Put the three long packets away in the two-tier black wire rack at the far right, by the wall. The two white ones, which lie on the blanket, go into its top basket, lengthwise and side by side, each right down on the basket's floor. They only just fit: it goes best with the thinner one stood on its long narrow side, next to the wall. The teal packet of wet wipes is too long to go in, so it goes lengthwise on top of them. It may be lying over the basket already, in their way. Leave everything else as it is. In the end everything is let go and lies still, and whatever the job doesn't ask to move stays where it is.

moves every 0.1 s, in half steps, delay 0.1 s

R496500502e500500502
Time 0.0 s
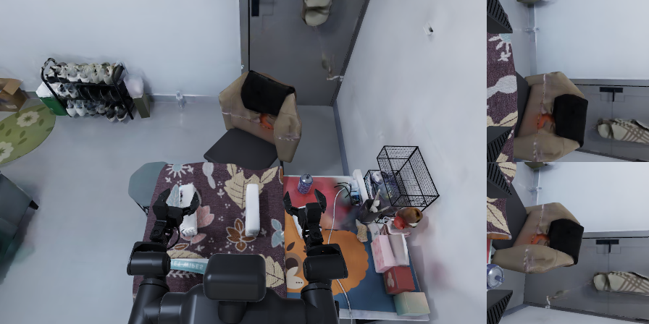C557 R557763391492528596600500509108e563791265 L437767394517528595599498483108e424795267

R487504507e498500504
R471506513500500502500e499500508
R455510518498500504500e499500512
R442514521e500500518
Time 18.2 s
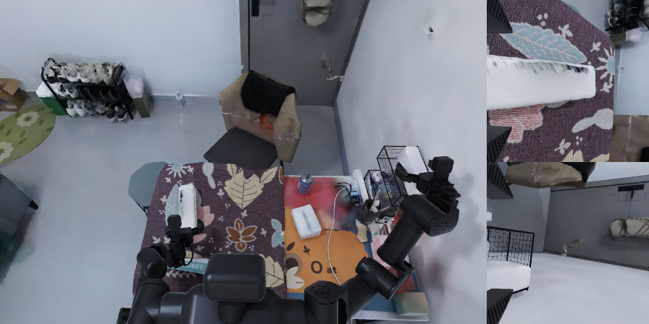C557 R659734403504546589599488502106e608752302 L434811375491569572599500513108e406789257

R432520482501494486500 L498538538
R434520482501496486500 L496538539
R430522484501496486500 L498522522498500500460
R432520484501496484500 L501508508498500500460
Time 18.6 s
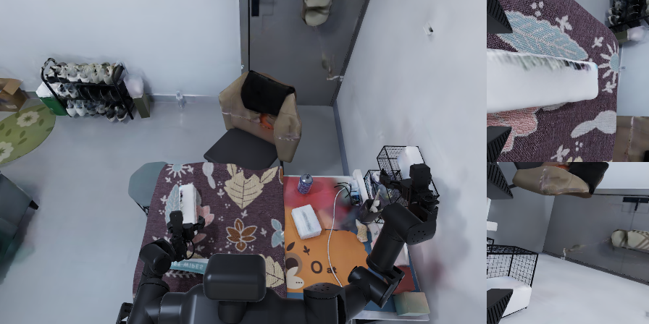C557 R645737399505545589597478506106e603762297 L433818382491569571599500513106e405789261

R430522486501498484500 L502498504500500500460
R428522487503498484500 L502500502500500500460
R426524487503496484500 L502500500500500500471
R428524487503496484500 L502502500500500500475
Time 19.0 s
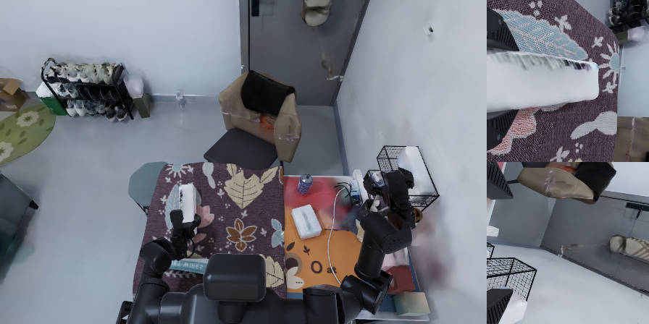C557 R633739397509543590594468506106e598770292 L433818383490569571599500513069e405790262

R428522487502496482500 L502502500500500500477
R426522487502496482500 L502502500500500500478
R426524487503496484500e457538468 L502502500500500500478
R426524487503494484500e452538464
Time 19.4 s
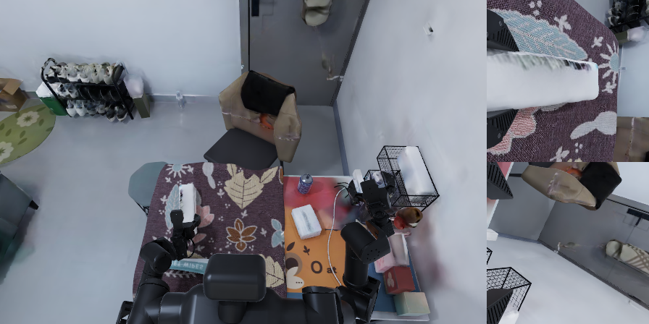C557 R618743394513539591589454507106e591778285 L433818383490569572599500513067e405789262

R433522488503492488500 L506472497502510500490
R443520487503492490500 L510442497504520502490
R453518488503494490500 L502426504508520503490
R446520485505492487500 L509430507510524503490
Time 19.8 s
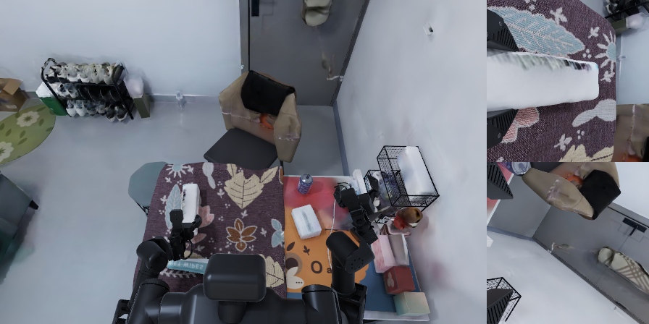C557 R606746391513535593583446509106e583784278 L435813381497569572600500504067e401788264

R436522482505488487500 L520442502510532503490
R430528480505482489500 L524456500513534505490e428456503
R430526478505478489500 L526470498513534505490e429450495
R437526474505476489500e486500411 L533486493511534505490
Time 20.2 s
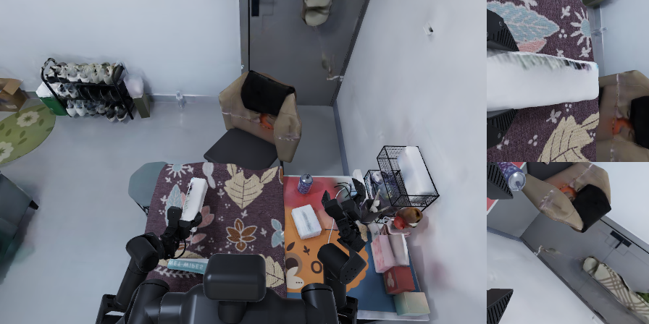C557 R592750389505530595576437515106e576788266 L440803382514564576598502481067e390781266

R439524474505474491500e500490410 L537492492510534503490
R445528469503470492500 L541498490508536503490
R445526469503466494500 L539502490509536505490
R451526470502466496500 L541504490508534503490
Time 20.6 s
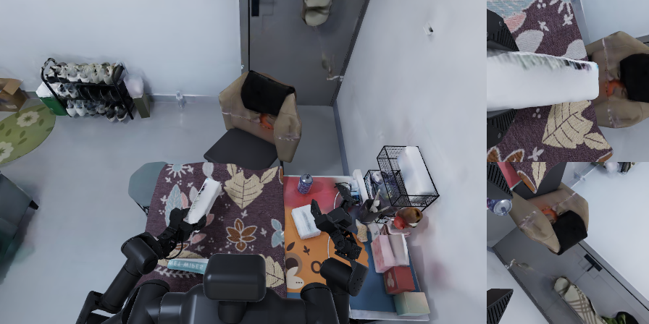C557 R577753384484525596567432529106e575786251 L449801380532559574590506456067e379772265

R451524470500466496500e538472454 L543506490508534503490
R449522471496466498500e551468465 L547502490508536503490
R447522469492464497500 L549496491508536503490
R443516469492466497500 L552484495510534503490
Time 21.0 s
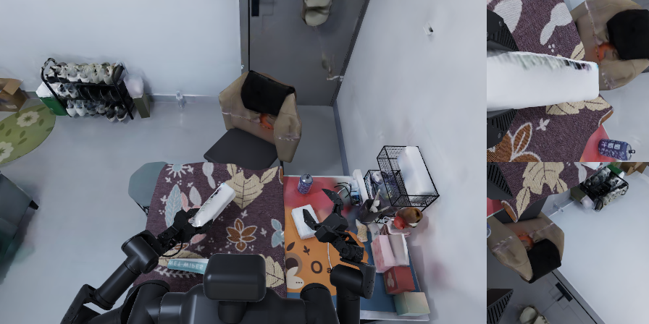C557 R564757377460526588556431546106e580782243 L458803378549556566575510435067e373765269

R443512471490470499500 L554476495512534503490
R441510471486472499500 L556466495512536503490
R437508472484474499500 L556462495511536505490
R433504472484478497500 L554460495513534505490
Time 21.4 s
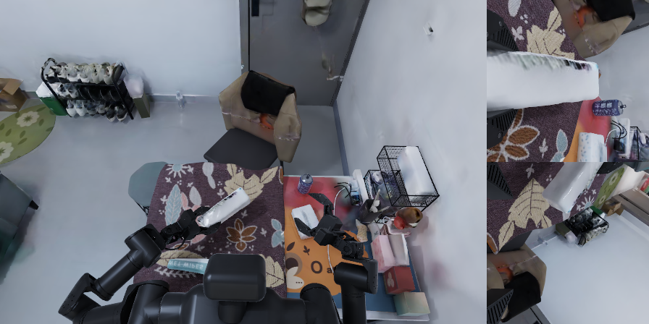C557 R552760371442534574543436563106e586780245 L470799375564554555556516419067e371762277

R431504472482478498500 L552460495512534503490
R429502472482480498500 L548468494510536501490
R431500474482482496500 L544472496510536503490
R427500475480482496500 L542476496510534503490
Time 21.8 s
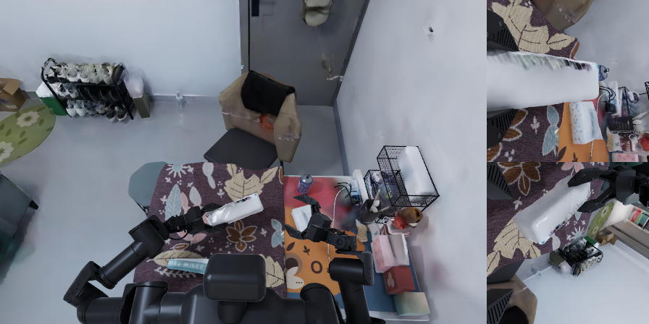C557 R540761366434543561534444576106e592778250 L479793373574552542536522409067e372761285

R428502477481482494500 L544478496512534501490
R455498486490488497500 L524486500508520499490
R461500490492490497500 L522488502506516501490
R457506492487490495500 L528488497508522503490
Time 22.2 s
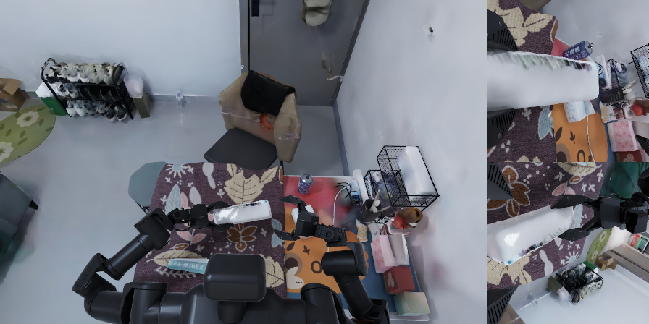C557 R527762362429553547523455586106e600774263 L487790372581551527514528405067e376763293

R455502490489488495500 L532484499508522499490
R473498494496494498500 L516490503504512500490
R478500498498494498500 L514490503504508502490
R476504498498494498500 L520490500504510502490
